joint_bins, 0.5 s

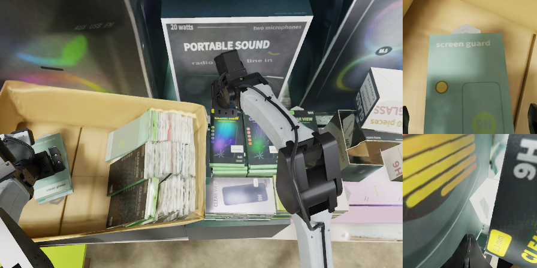R joints 17 133 112 -41 -5 108, 535 -49 807, 43 22 -88, -90 4 -43, 0. L joints 35 101 56 -5 11 13, 379 453 798, 63 20 -75, 30 -95 0, 97. Camera 48 23 1537, 47 -3 -88, -5 -100 0

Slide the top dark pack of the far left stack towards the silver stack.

128 128 129 127 128 128 0 127 129 123 130 125 127 255
